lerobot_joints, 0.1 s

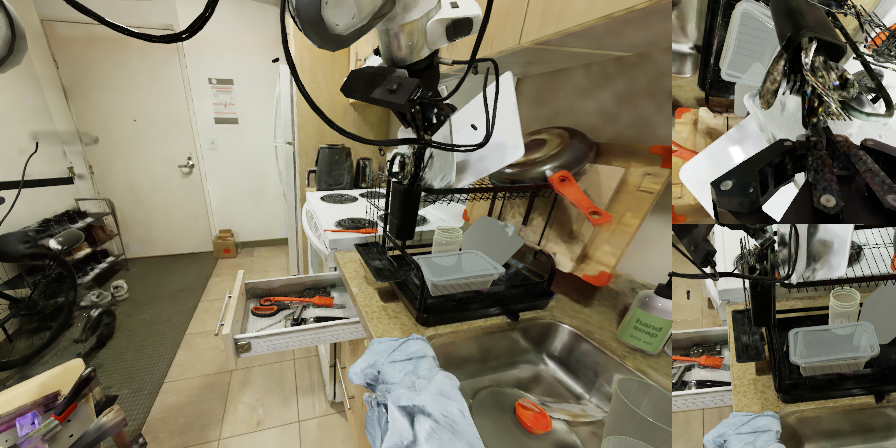R joints -11 14 -19 -83 32 128 -24, 709 -294 410, 63 4 -78, 20 96 21, 5. Camera 203 -505 432, 71 61 -35, 66 -75 1
{"j1.pos": -11.0, "j2.pos": 14.3, "j3.pos": -19.3, "j4.pos": -83.4, "j5.pos": 31.6, "j6.pos": 127.9, "j7.pos": -23.9, "grip.pos": 6}

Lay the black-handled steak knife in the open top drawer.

{"j1.pos": -10.9, "j2.pos": 12.7, "j3.pos": -19.4, "j4.pos": -84.6, "j5.pos": 32.3, "j6.pos": 129.8, "j7.pos": -24.7, "grip.pos": 0}
